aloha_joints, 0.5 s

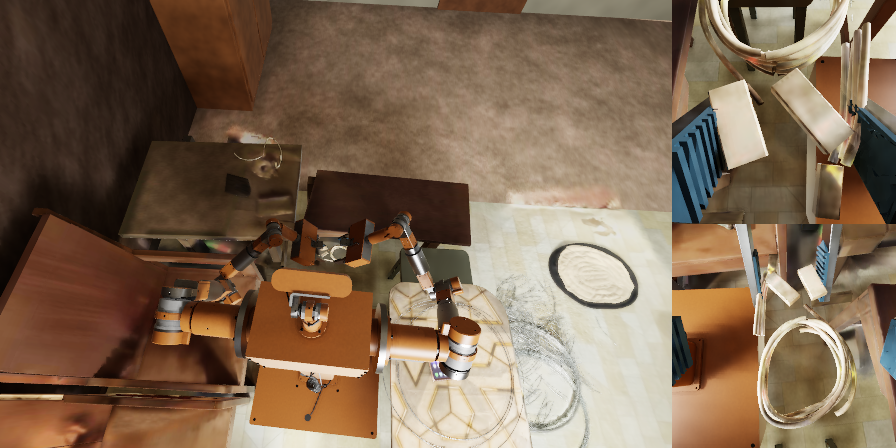R joints 138 -80 -120 -100 65 103 -29, 364 -40 176, 3 60 -80, 100 -4 1, 88. L joints -107 -90 139 -118 -34 95 23, 373 30 105, 3 -60 -80, -100 -5 0, 50. Camera -146 -50 1362, 46 3 -89, 11 -99 2
[-1.871, -1.568, 2.425, -2.057, -0.586, 1.658, 0.401, 0.57, 2.416, -1.392, -2.101, -1.749, 1.137, 1.792, -0.508, 1.00]

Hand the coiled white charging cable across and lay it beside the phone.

[-1.882, -1.571, 2.430, -2.046, -0.607, 1.664, 0.420, 0.11, 2.435, -1.434, -2.166, -1.609, 1.128, 1.743, -0.629, 1.00]
